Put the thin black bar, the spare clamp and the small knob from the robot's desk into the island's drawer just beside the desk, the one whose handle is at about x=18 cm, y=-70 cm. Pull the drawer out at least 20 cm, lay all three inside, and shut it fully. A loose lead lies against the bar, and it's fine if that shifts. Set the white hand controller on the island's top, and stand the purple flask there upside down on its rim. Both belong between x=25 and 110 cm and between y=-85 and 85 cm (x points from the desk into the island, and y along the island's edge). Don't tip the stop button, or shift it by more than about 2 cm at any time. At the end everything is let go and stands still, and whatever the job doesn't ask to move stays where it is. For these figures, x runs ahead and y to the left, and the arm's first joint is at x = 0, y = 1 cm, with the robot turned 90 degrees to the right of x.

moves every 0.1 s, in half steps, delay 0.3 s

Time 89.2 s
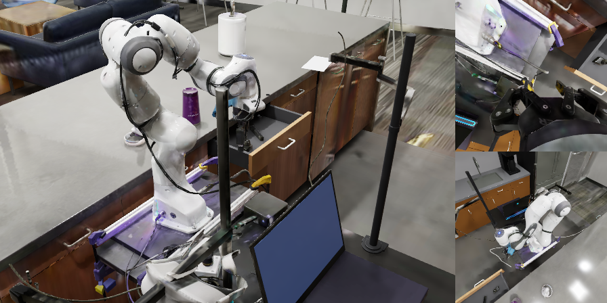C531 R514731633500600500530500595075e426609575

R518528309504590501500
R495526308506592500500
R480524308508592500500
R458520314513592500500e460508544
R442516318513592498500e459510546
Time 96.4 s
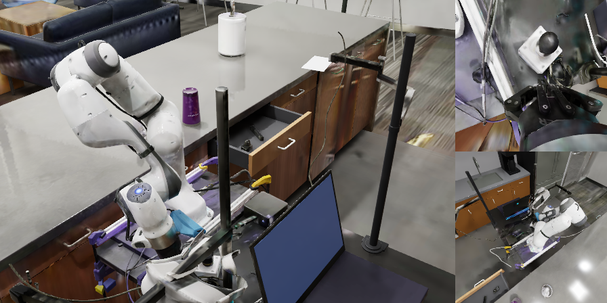C531 R464764511529595505554487417011e397624575

R625380611498444508490
R645384621496438507490e444542542
R655406630494436507490e453538490
R662424636493434508490
R658444650493432508490
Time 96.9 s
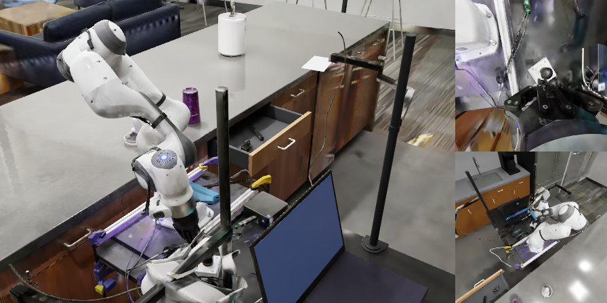C531 R479746527518598510577493436011e398620589

R648458659490430512490
R625470673488428513490
R607478680486428512490
R582484687486430511490e603454464
R567488693487430509490e608452482
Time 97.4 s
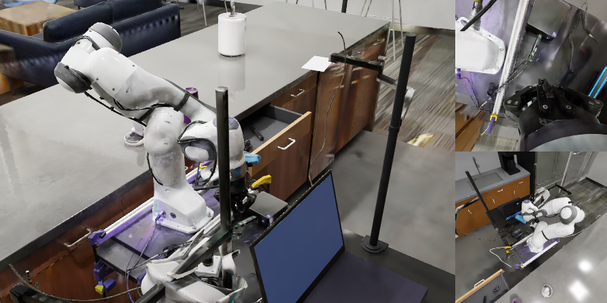C531 R509738556509599509597494477011e401619580

R551488699488430505490
R539490704489430503490
R534490708493430502490
R533488710496430501490
R537484711498430501490
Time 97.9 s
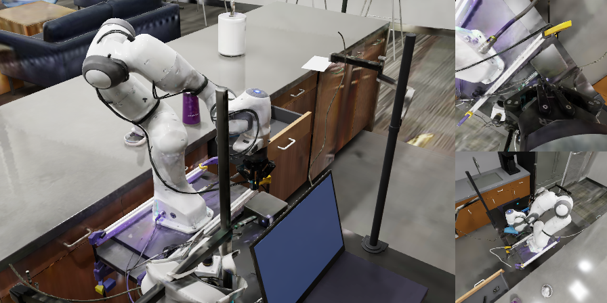C531 R520738595501600502597499524011e420612572

R543484713498428501490e629460597
R546484716499426504490e627464628
R549488719500424506490
R549492719503424511490
R550494722504426514490
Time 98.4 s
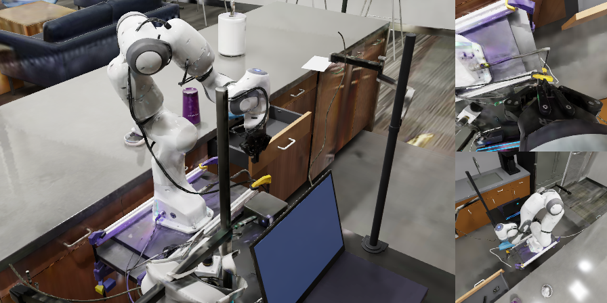C531 R522737635500600502578499563011e440607580

R549494713506430514490
R545492704506432516490
R539490710505430518490
R535486724506426521490
R534496736510424524490
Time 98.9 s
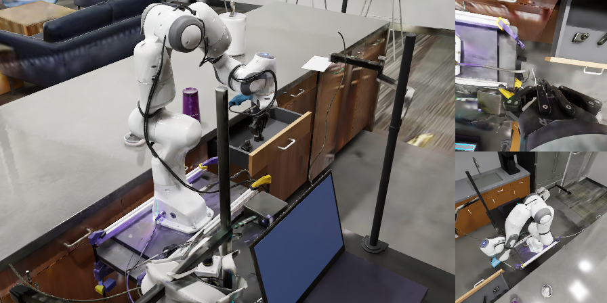C531 R527738673494600503544500590011e457606606

R531508745511422524490
R530534741513426525490
R530554734513428525490
R528572713515434525490
R525582695515440525490
